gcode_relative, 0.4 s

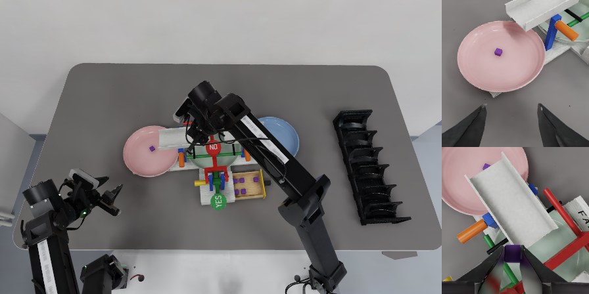R 389 72 197, 21 39 -89, 88 -48 0, 15. L 240 303 172, 67 -37 -65, -49 -87 -1, 44. Camera 16 7 896, 43 -1 -90, 1 -100 1

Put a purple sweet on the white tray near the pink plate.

T1 G91 G1 X20.3 Y33.6 Z-54.0 A2.0 B-0.8 C-6.1 S0.0
T2 G91 G1 X0.0 Y0.0 Z0.0 A0.0 B0.0 C0.0 S44.1
